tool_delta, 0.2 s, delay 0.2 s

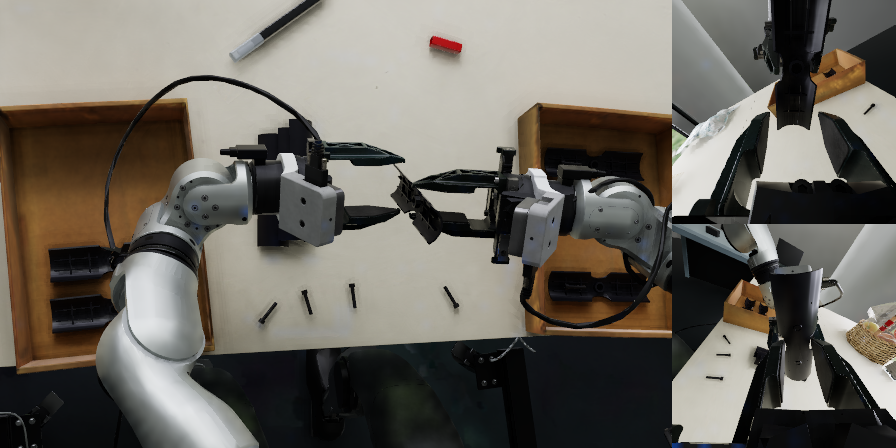R 229 691 118, -99 16 4, -4 -46 89, 24. L 209 730 138, 100 1 5, 4 49 -87, 46. Camera 847, 21 97 13, 98 -21 0

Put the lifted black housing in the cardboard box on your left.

R500500500500500500489 L500500502500500500477
